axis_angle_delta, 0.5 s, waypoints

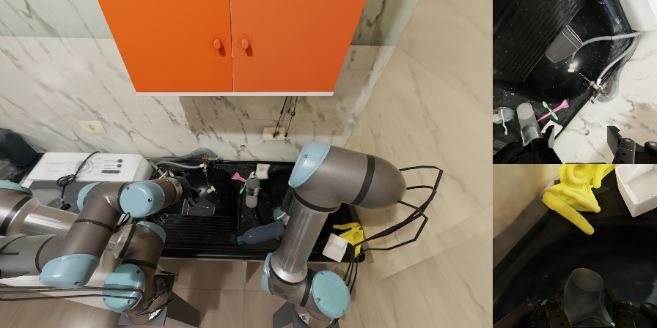R 436 -436 62, -25 -31 -92, -60 79 -10, 53. L 311 147 371, 68 -9 -73, 61 63 48, 68. Camera -120 -48 971, 67 0 -75, 2 -100 2

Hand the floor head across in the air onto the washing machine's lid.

right position: -8.7 7.2 12.6; rotation: 0.07 0.35 -0.94 29.8; gripper: 1.3
left position: -5.5 -17.7 2.0; rotation: 0.45 -0.34 -0.83 42.6; gripper: 6.8
